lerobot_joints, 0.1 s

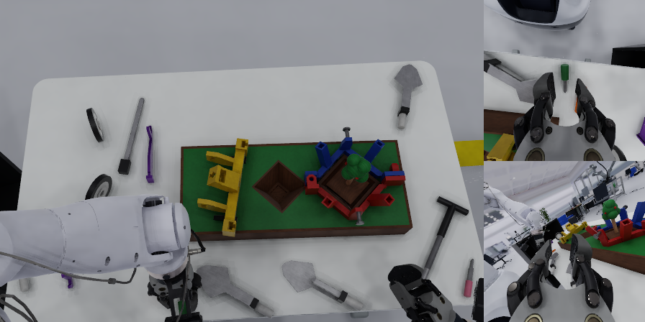R joints -82 -21 8 -99 -38 -21 -74, 264 -207 171, 69 65 32, 71 -50 -50, 31. L joints -11 -61 56 -101 111 -37 34, 266 186 44, -36 -4 -93, -11 99 0, 36. Camera 139 72 1019, 39 -2 -92, -6 -100 0
{"right_j1.pos": -82.1, "right_j2.pos": -21.4, "right_j3.pos": 8.4, "right_j4.pos": -98.5, "right_j5.pos": -37.7, "right_j6.pos": -21.4, "right_j7.pos": -74.0, "right_grip.pos": 29, "left_j1.pos": -11.1, "left_j2.pos": -61.0, "left_j3.pos": 55.5, "left_j4.pos": -100.9, "left_j5.pos": 110.9, "left_j6.pos": -36.7, "left_j7.pos": 34.4, "left_grip.pos": 33}

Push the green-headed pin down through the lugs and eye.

{"right_j1.pos": -82.1, "right_j2.pos": -21.4, "right_j3.pos": 8.4, "right_j4.pos": -98.5, "right_j5.pos": -37.7, "right_j6.pos": -21.4, "right_j7.pos": -74.0, "right_grip.pos": 30, "left_j1.pos": -10.0, "left_j2.pos": -61.0, "left_j3.pos": 55.6, "left_j4.pos": -100.4, "left_j5.pos": 110.5, "left_j6.pos": -36.6, "left_j7.pos": 33.8, "left_grip.pos": 34}
